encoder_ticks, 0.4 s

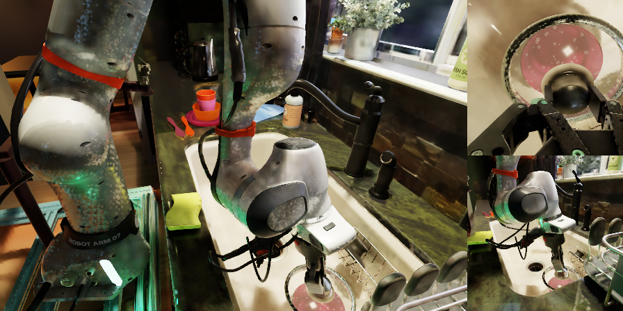R joints 12 28 -31 -153 -30 195 48, 427 -136 -88, 22 -17 -96, 55 83 -2, 43. Camera 163 -428 454, 19 83 -52, 97 -23 0
2181,2368,1695,310,1707,4269,2598,43

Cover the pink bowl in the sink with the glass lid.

2189,2368,1684,311,1706,4274,2591,3
